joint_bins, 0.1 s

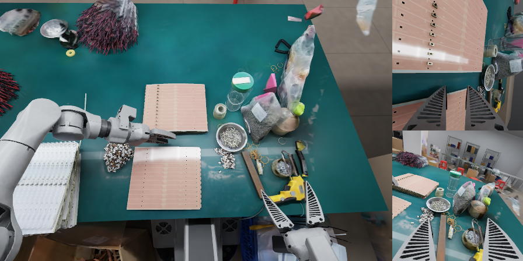R joints -156 6 5 -167 -20 -25 18, 353 -252 177, 91 2 -41, 14 -95 28, 119. L joints 16 42 79 -45 -119 73 -10, 567 122 56, 9 -71 -69, 10 -69 72, 45. Camera 332 32 728, 37 -3 -93, -3 -100 2

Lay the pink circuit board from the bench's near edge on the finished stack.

128 128 128 128 128 128 128 253 128 125 130 132 134 128 121 94
